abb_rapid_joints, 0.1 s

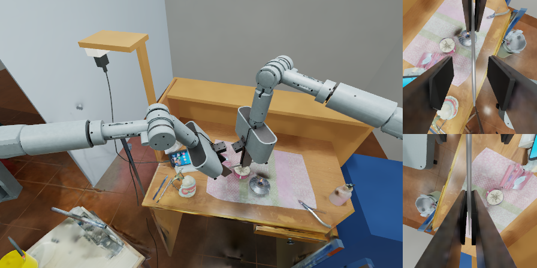R joints 29 81 9 -60 81 94 -57, 696 -149 244, 0 0 -100, 96 28 0, 4. L joints -29 84 3 -80 -84 51 -1, 678 -74 246, 16 -55 -82, -96 -27 0, 45. Base. Camera 301 1 757, 72 0 -69, 0 -100 0
T_ROB_R: MoveAbsJ [28.6,80.6,8.6,-59.9,81.2,93.7,-56.5], vmax, fine, tool0;
T_ROB_R: g_MoveTo 4.4;
T_ROB_L: MoveAbsJ [-28.6,84.3,3.0,-80.2,-84.2,50.6,-0.9], vmax, fine, tool0;
T_ROB_L: g_MoveTo 44.5;
Set_base [0.0,0.0,0.0];

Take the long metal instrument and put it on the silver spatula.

T_ROB_R: MoveAbsJ [29.3,80.6,9.4,-59.9,81.6,94.1,-56.4], vmax, fine, tool0;
T_ROB_R: g_MoveTo 0.0;
T_ROB_L: MoveAbsJ [-29.3,84.8,2.5,-79.8,-84.5,50.7,-0.9], vmax, fine, tool0;
T_ROB_L: g_MoveTo 44.4;
